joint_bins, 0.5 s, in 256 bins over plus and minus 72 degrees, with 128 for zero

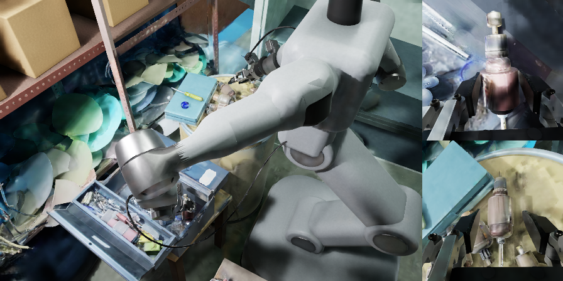R joints -95 65 19 140 69 -19 61, 350 -219 256, 67 -6 -74, -46 -81 -35, 55. L joints -18 -34 118 -90 -72 4 16, 283 276 29, -1 -38 -92, -79 -56 24, 44. Camera -82 755 1109, 32 -58 -75, -87 -49 0

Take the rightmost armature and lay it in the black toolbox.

128 128 128 128 128 128 128 140 128 128 128 128 128 128 128 0
